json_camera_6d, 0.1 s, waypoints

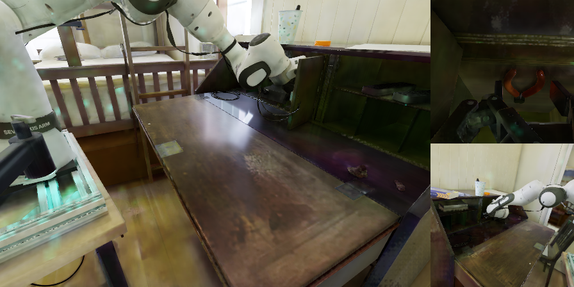R 363 -156 859, 65 52 55, -42 -35 84, 58. Camera 288, 0 -88 -47
{"arm": {"position": [0.363, -0.156, 0.859], "rotation": [-0.628, 0.779, 0.007, -0.423, -0.349, 0.836], "gripper": 0.058}}

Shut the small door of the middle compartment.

{"arm": {"position": [0.319, -0.165, 0.830], "rotation": [-0.625, 0.780, 0.009, -0.425, -0.351, 0.835], "gripper": 0.058}}
